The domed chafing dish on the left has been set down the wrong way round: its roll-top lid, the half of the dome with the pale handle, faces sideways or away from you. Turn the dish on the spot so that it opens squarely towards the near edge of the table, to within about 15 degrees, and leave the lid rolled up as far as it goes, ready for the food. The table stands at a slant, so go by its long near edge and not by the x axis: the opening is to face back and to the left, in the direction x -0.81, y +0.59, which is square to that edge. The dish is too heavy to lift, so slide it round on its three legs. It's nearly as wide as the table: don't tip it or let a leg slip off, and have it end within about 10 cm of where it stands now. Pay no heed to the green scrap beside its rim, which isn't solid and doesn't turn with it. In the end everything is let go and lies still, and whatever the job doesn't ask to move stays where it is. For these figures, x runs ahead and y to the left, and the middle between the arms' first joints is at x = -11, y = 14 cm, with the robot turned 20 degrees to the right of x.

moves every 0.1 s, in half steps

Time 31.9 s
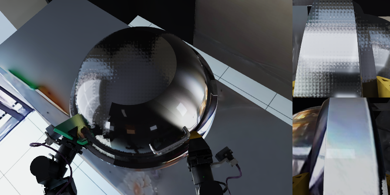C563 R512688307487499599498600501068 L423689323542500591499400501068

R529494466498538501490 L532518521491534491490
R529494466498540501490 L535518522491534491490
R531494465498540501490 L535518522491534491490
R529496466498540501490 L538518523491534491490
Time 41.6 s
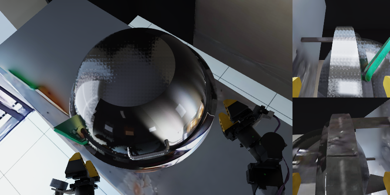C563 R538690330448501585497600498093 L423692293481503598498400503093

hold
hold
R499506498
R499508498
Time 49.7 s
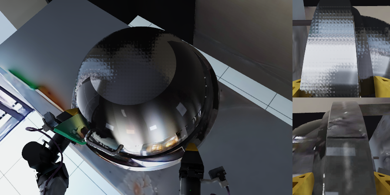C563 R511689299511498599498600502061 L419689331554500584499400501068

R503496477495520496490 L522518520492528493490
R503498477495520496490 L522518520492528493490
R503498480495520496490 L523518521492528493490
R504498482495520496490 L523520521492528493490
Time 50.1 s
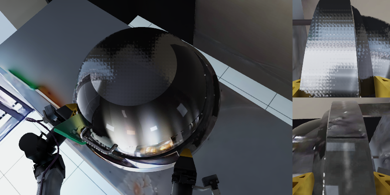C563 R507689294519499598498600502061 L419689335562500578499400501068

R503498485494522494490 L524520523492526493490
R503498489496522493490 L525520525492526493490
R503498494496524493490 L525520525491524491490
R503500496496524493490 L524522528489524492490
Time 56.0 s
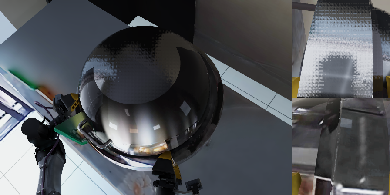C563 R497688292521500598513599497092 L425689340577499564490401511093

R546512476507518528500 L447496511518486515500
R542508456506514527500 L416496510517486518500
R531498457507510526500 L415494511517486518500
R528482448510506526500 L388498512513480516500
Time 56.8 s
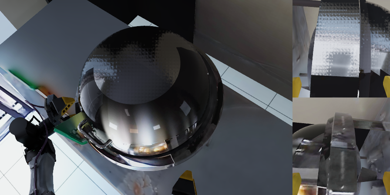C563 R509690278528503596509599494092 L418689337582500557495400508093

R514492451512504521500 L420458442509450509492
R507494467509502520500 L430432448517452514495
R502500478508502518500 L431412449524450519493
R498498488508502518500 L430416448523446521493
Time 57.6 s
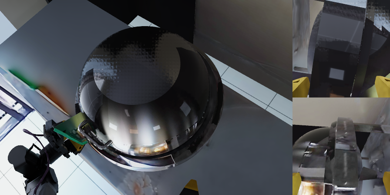C563 R511688272528501596506600497092 L421689316571503570488402517073

R496502493504502516500 L458380429528450526492
R500502496505502513500 L472368422531454526492
R501500497503502510500 L469366440535460531495
L462362460539470533500
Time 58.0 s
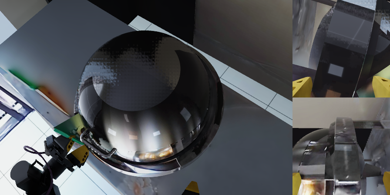C563 R511688271529501596500600499092 L423690307563508577482405524067

L456360479545476537500
L455360484549478539500
L455360484549478539500
L455360484549478539500
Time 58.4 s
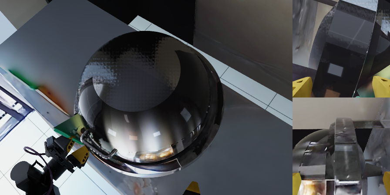C563 R511688271529501596499600499092 L423690307563509578482405525067

L456360483549478539500
L457362485549480539500
L475358471546478538500
L523444467516482516493
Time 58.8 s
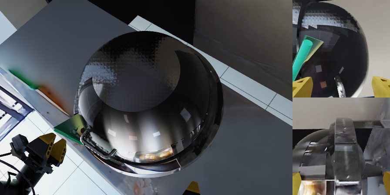C563 R511688271529501596499600499092 L419656299555495583508401489064

L538556479480482484493
L530610497459480468500
L522620511455478463495
L512618518454478462495
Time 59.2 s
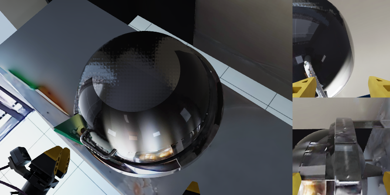C563 R511688271529501596499600499092 L429647289553490584513403480056

L503624526452478463500
L488638541449482462500
L476646552446484461500
L470650558447486463500
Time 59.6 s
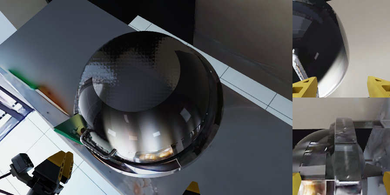C563 R511688271529501596499600499092 L432644286550489586513403480055

L470652558447488463500
L474650556448488465500
L474648556448490465500
L474638551452490467500
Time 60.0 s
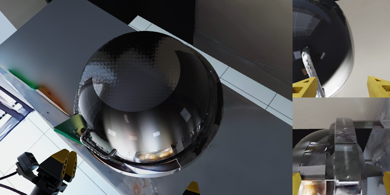C563 R511688271529501596499600499092 L432651289548492587508401487055

L478610535459488472500
L491574517469490481500
L504536500482492487500
L512514493489494492500
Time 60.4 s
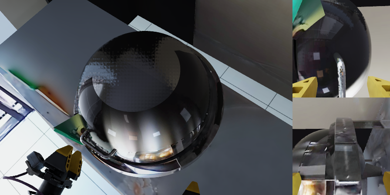C563 R511688271529501596499600499092 L430661292543499590500400499055

L516508487490496494500
L517504486491496496500
L516508487491496496500
L515510490490498494500
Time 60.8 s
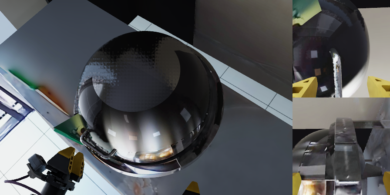C563 R511688271529501596499600499092 L432659291541499591500400499054

L510514492490500494500
L506516494490500494500
L504518495492500493500
L504516495493500495500
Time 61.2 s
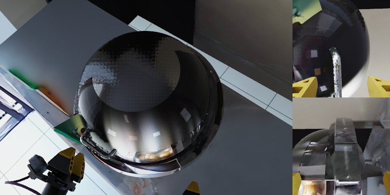C563 R511688271529501596499600499092 L432659291540500591500400500054

L506514494493502495500
L506510494494502497500
L506508494494502497500
L505508497495502496500
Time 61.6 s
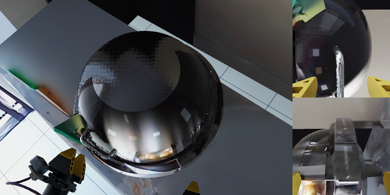C563 R511688271529501596499600499092 L433660290540501592499400501054

L505506497
L503504498
hold
hold
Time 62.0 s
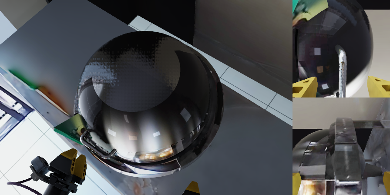C563 R511688271529501596499600499092 L433661290541501591498400502054

hold
L510498501500496500500
L523498503500492500500
L538498502500488500500
L536500503500482500500
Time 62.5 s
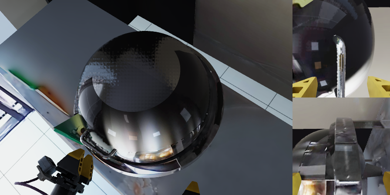C563 R511688271529501596499600499092 L440660289541501591498400502054

L523502503499480498500
L506504515497480499500
L495504524497482499500
L494506526497486499500
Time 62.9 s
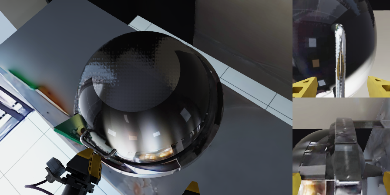C563 R511688271529501596499600499092 L444660290536501593498400502054

L494504526500488500500
L493502524500490500500
L492502527500492500500
L492500527
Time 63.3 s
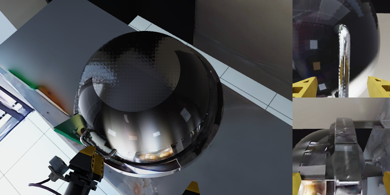C563 R511688271529501596499600499092 L445662292534503594498400504054

L493496529
L493490524
L492484518505496502500
L492478514508496502494
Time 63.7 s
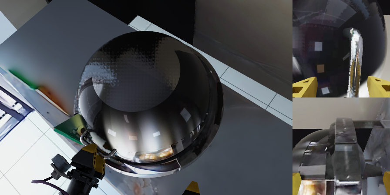C563 R511688271529501596499600499092 L445664293533505594497400506053

L493476513508498502494
L493476513508498502488
L493476513508498502488
L494474510508498502488
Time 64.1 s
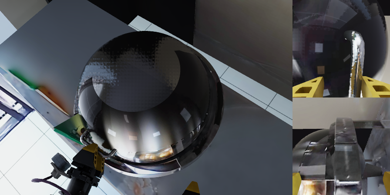C563 R511688271529501596499600499092 L445664294533505594497400506037

L495474507508498502488
L497478504508498502488
L498486501505500502488
L500494500503500501488
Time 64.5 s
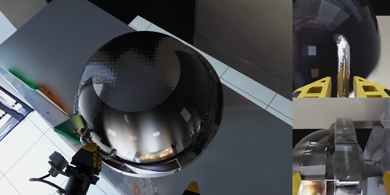C563 R511688271529501596499600499092 L444661295532502595498400503019

L500498500500500500488
L500500500500500500491
L500500500500500500493
L500500500500500500495
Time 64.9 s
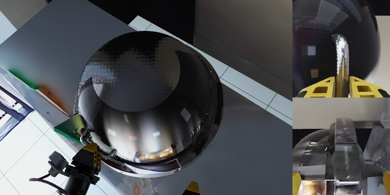C563 R511688271529501596499600499092 L444661295532502595498400503012

L500500500500500500495
L500502500500500500504
hold
hold
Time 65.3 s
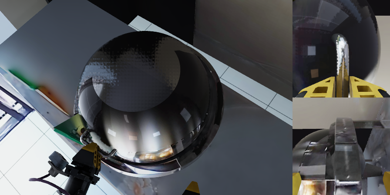C563 R511688271529501596499600499092 L444661295532502595498400503012

hold
L503490505
L505480509
L511462517
L515446523
L523432533
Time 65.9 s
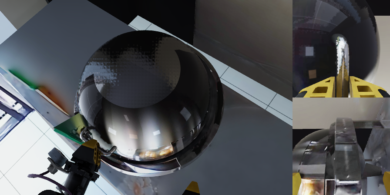C563 R511688271529501596499600499092 L445658297532505595500400505013

L529420536
L533414539505500497500
L537414541508502498500
L539420542507502496500
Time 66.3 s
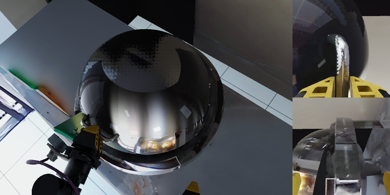C563 R511688271529501596499600499092 L448649303531506595500400506013

L540426544505502497500
L542434547
L543438549
L544446551
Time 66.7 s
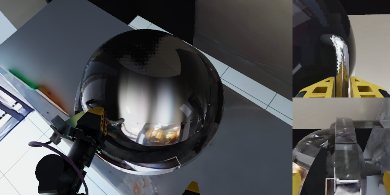C563 R511688271529501596499600499092 L454638312531504595501400504013

L544452551
L544458554
L545462555
L546468559
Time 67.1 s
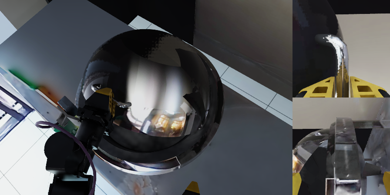C563 R511688271529501596499600499092 L460632320531503595501400503013

L546472559
L544480558
L540486551
L534494541
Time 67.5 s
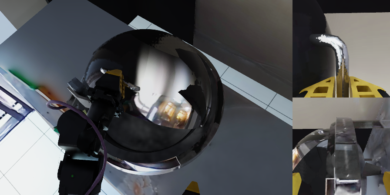C563 R511688271529501596499600499092 L467627331532502595500400502011

L529498532
L524502528
L523504524
L521506521
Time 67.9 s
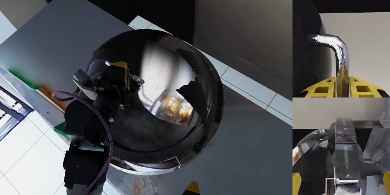C563 R511688271529501596499600499092 L470626335531502595500400502011

L519506517
L518508515
L519508517
L520508519
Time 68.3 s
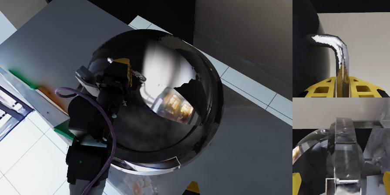C563 R511688271529501596499600499092 L472625337531502595500400502011

L517508514
L512510509
L510510506497502499504
L509510504
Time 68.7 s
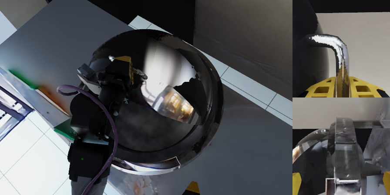C563 R511688271529501596499600499092 L472625338531502595500400502010

L509510504
L509510504
L509510504
L509510504
L509510504
L509510504
L506510503
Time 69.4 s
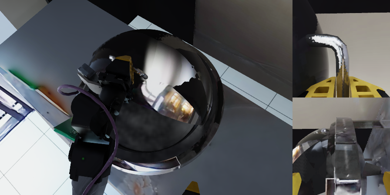C563 R511688271529501596499600499092 L472625338531502595500400502010

L504510503
L504510503
L504510503
L504510503
L504510503
L504510503
L504510503
L504510503
L503510501
L503508501
L503506501497502502518
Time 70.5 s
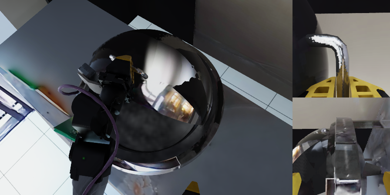C563 R511688271529501596499600499092 L473625339531501595499400502013

L500504500497502502518
L497502499498500501512
L492504498
L490500490
L486494483
L482488467
L476482452
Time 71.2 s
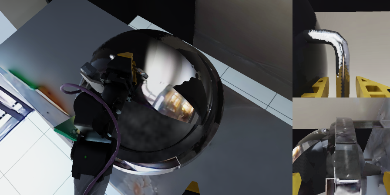C563 R511688271529501596499600499092 L474625339532501595498400501027

L466482423
L457478398
L458474411
L457468414
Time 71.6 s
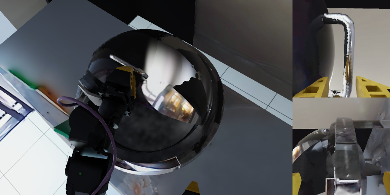C563 R511688271529501596499600499092 L474626329534505594499400506027

L451466420505494502500
L448472419505494502500
L446460423510492501500
L448456428510492501500
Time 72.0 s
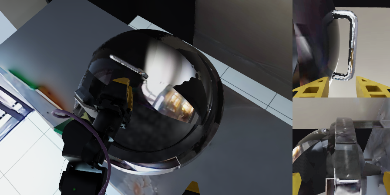C563 R511688271529501596499600499092 L472628323535507593499400508027

L452458435510492501500
L455464443510492501500
L457468448508492502500
L458468450510492501500
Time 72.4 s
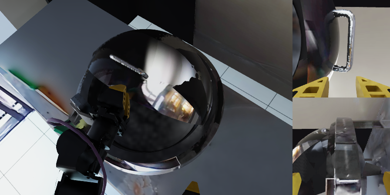C563 R511688271529501596499600499092 L470628318536507593499400508027

L458466450510492501500
L457464448510490501500
L459458452513490502500
L461458455513490502500
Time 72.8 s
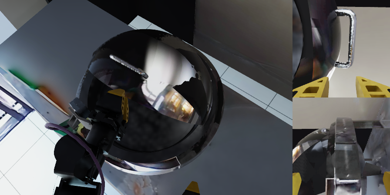C563 R511688271529501596499600499092 L469628316536507593499400508027

L462462461512490500500
L463462466510490501500
L462462469510490501500
L462460469513490502500
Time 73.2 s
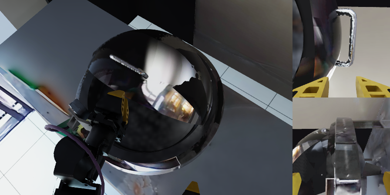C563 R511688271529501596499600499092 L469628315536507593499400508027

L464460468513492502500
L469462469510492501500
L483470477508496502500
L492488490
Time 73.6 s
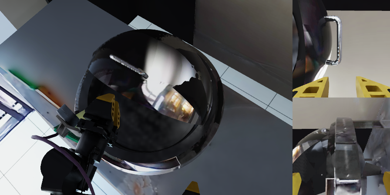C563 R511688271529501596499600499092 L465623311532502595498400503027

L497502502
L498504505
L500504504
L500504504
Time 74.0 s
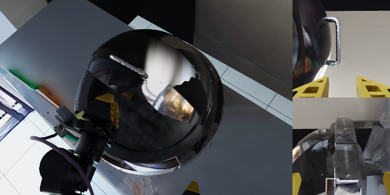C563 R511688271529501596499600499092 L465623310532502595499400502027

L500504504
L500504504
L500504504
L500504504
L500504504
L500504504
L500504504
L500502504
L500502504
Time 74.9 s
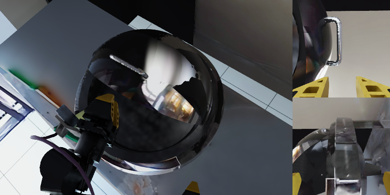C563 R511688271529501596499600499092 L465623311532503595499400503027

hold
hold
L499494498
L499494498
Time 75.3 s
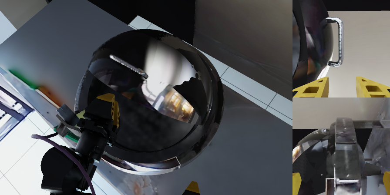C563 R511688271529501596499600499092 L465624311532503595499400504027

L499496498
hold
hold
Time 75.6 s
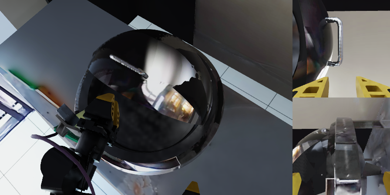C563 R511688271529501596499600499092 L465623311532503595499400503027

done
